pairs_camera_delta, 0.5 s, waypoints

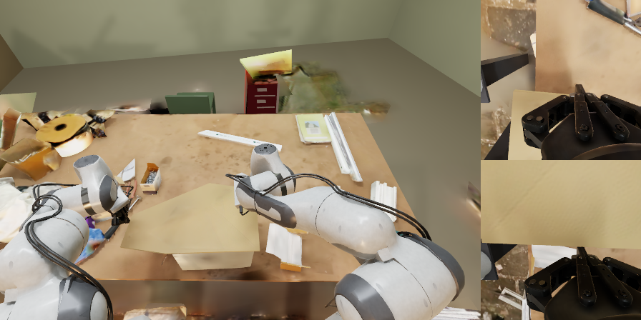R 79 209 992, 1 71 70, -4 -70 71, 0. L -453 242 974, 2 70 71, -7 -71 70, 0. Camera 1121, -2 -69 -72

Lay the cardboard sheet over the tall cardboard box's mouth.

R: position x=-28 y=-5 z=+1 rotation rx=+1.6 ry=-1.1 rz=+1.1 grip=-1 | L: position x=+34 y=+15 z=+11 rotation rx=+0.9 ry=+3.2 rz=-0.1 grip=-1
